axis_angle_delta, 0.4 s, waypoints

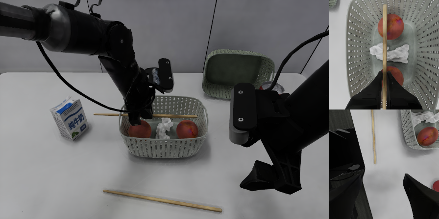R 190 -152 161, 10 25 -96, 98 -19 5, 73. L 365 24 96, 18 -25 -95, -98 0 -18, 6. Camera 6 -13 446, 73 -1 -68, 0 -100 2

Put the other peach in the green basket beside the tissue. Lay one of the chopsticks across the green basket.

right position: 0.0 0.0 0.0; rotation: 0.02 -0.56 0.83 0.1; gripper: 7.4
left position: 0.1 -0.8 0.1; rotation: 0.34 0.19 -0.92 0.3; gripper: 0.0
